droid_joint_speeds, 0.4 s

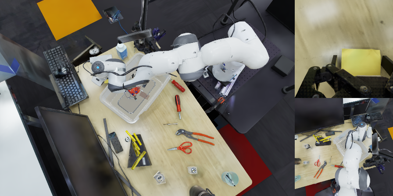R joints -16 69 -30 -65 17 129 -100, 584 -486 7, -15 -23 -96, -86 51 0, 88. Camera 719 84 1252, -18 -22 -96, -77 64 0

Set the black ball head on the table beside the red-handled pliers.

[0.00, 0.00, 0.00, 0.00, 0.00, 0.00, 0.00, 0.00]
